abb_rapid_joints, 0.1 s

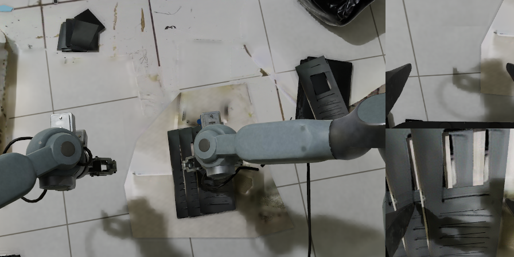R joints -9 73 -83 78 138 -8 53, 316 -24 12, 0 0 -100, 0 -100 0, 100. L joints -5 -28 83 -108 -132 25 -49, 312 266 151, 0 0 -100, 0 -100 0, 101. Camera 139 45 1331, 21 -2 -98, -11 -99 0
T_ROB_R: MoveAbsJ [-9.1,73.0,-83.0,77.7,138.3,-7.8,53.4], vmax, fine, tool0;
T_ROB_R: g_MoveTo 100.4;
T_ROB_L: MoveAbsJ [-5.5,-28.2,83.4,-107.7,-131.6,24.9,-49.0], vmax, fine, tool0;
T_ROB_L: g_MoveTo 100.9;

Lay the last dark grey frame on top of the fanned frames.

T_ROB_R: MoveAbsJ [-8.5,72.6,-82.8,79.0,138.5,-7.7,54.2], vmax, fine, tool0;
T_ROB_R: g_MoveTo 101.1;
